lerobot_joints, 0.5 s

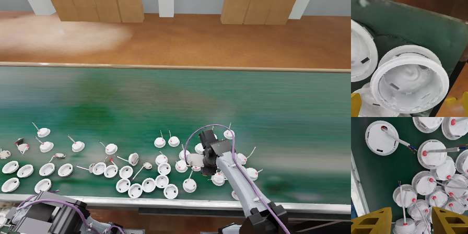R joints 17 83 74 -69 1 -70, 274 -147 184, 20 4 -98, 98 -4 20, 35. L joints 82 97 54 -48 0 68, 33 495 33, -1 -2 -100, 25 -97 1, 92. Camera -72 -12 902, 68 2 -74, 3 -100 1
{"right_j1.pos": 17.3, "right_j2.pos": 82.6, "right_j3.pos": 74.0, "right_j4.pos": -69.5, "right_j5.pos": 1.1, "right_j6.pos": -70.4, "right_grip.pos": 38, "left_j1.pos": 82.1, "left_j2.pos": 97.0, "left_j3.pos": 54.0, "left_j4.pos": -48.1, "left_j5.pos": -0.4, "left_j6.pos": 67.9, "left_grip.pos": 99}

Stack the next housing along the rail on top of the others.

{"right_j1.pos": 17.3, "right_j2.pos": 82.6, "right_j3.pos": 74.0, "right_j4.pos": -69.5, "right_j5.pos": 1.1, "right_j6.pos": -70.4, "right_grip.pos": 39, "left_j1.pos": 66.0, "left_j2.pos": 83.2, "left_j3.pos": 51.2, "left_j4.pos": -59.2, "left_j5.pos": -0.3, "left_j6.pos": 45.1, "left_grip.pos": 100}
